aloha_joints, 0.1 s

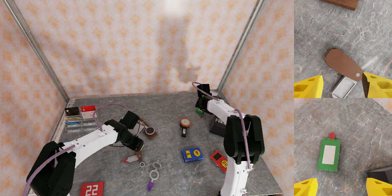R joints -1 117 90 -28 26 30, 513 -386 113, 50 -46 -74, -65 -76 3, 56. L joints -33 104 73 -41 7 -2, 311 56 82, 18 -28 -94, -58 -81 13, 44. Camera -49 8 800, 69 -3 -72, -6 -100 -1
[-0.569, 1.807, 1.273, -0.721, 0.122, -0.043, 0.48, -0.024, 2.047, 1.578, -0.489, 0.461, 0.528, 0.60]

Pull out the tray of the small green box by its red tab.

[-0.569, 1.807, 1.273, -0.721, 0.122, -0.043, 0.47, 0.004, 2.115, 1.602, -0.435, 0.509, 0.604, 0.61]
